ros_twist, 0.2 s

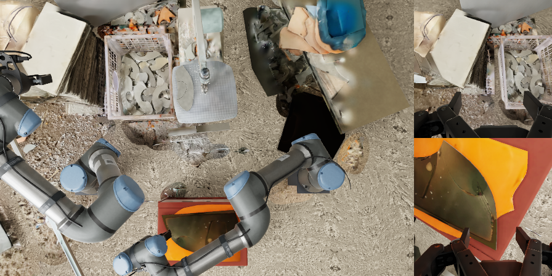R -257 186 376, 16 -34 -93, -34 87 -37, 71. L 371 613 709, 48 1 -88, 4 -100 1, 88. Camera -10 3 1736, 14 -2 -99, -1 -100 2

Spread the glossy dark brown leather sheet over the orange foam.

right_twist: {linear: {x: -0.032, y: -0.062, z: 0.120}, angular: {x: 0.19, y: -0.01, z: -0.16}}
right_gripper: {position: 0.070}
left_twist: {linear: {x: 0.000, y: 0.000, z: 0.000}, angular: {x: 0.00, y: 0.00, z: 0.00}}
left_gripper: {position: 0.088}
